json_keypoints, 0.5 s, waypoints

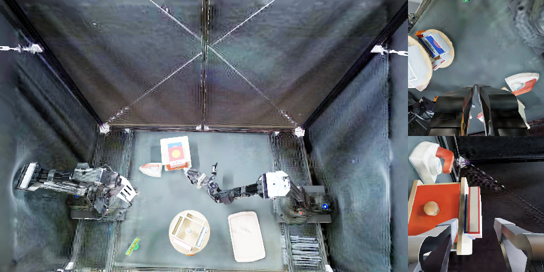R 129 81 137, 62 78 -6, 7 1 100, 43. L -12 274 282, -5 -30 -95, 61 75 -26, 0. Camera -224 9 1256, 44 -1 -90, 1 -100 2
{"right": {"points": [54.6, -13.3, 144.0, 126.7, 80.1, 106.0, 131.2, 81.0, 168.6]}, "left": {"points": [-5.9, 309.7, 396.2, -5.5, 281.3, 279.1, -17.6, 266.3, 284.4]}}

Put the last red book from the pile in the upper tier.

{"right": {"points": [62.4, -2.7, 130.5, 143.3, 86.1, 98.7, 142.9, 86.2, 163.0]}, "left": {"points": [-5.7, 309.7, 396.4, -5.2, 281.3, 279.4, -17.4, 266.3, 284.7]}}
